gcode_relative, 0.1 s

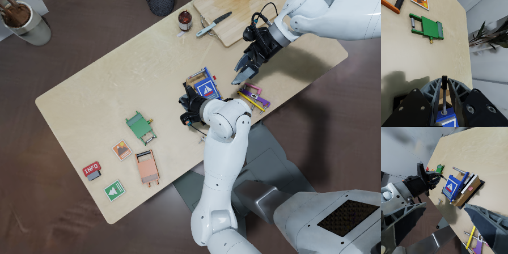R 468 -70 208, -3 71 -70, 53 -59 -62, 78. L 510 115 114, 62 26 -74, 77 -4 64, 11. Camera 304 207 903, 14 -9 -99, -52 -85 0

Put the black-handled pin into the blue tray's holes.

T1 G91 G1 X0.0 Y0.0 Z0.0 A0.0 B0.0 C0.0 S78.6
T2 G91 G1 X-0.2 Y-1.7 Z-0.2 A0.0 B0.0 C0.0 S0.0
